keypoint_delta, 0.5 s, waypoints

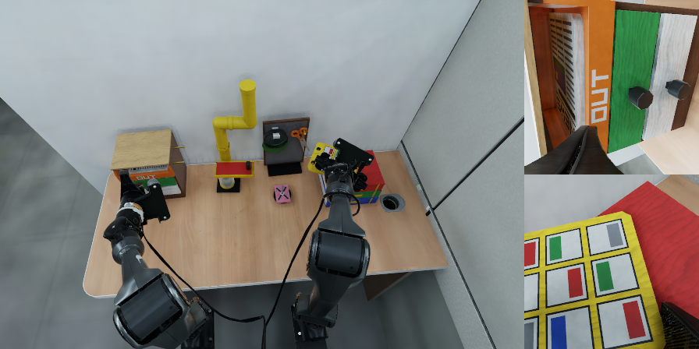R 232 776 529, 27 75 61, 83 14 -54, 99. L -371 730 448, -22 48 85, 11 88 -47, 0. Camera 916, -2 83 55, 100 2 0

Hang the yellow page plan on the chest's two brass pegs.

R502475491490499497499495511 L500500500500500500500500500
